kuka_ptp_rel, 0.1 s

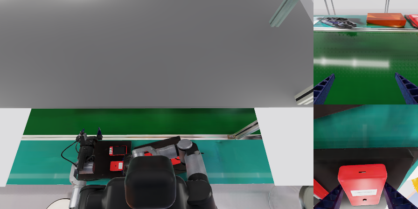R joints -63 -14 82 -100 -44 60 104, 189 180 50, 1 41 -91, -100 3 0, 61. L joints 14 30 4 -102 24 6 82, 436 399 118, 96 4 -26, 4 -100 0, 103. Camera 58 -42 1281, 43 -2 -90, -4 -100 0

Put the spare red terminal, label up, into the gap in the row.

R: PTP_REL {A1 -0.54, A2 -0.03, A3 -0.54, A4 -0.76, A5 -0.44, A6 0.94, A7 0.36}
R: GRIP(43.7)
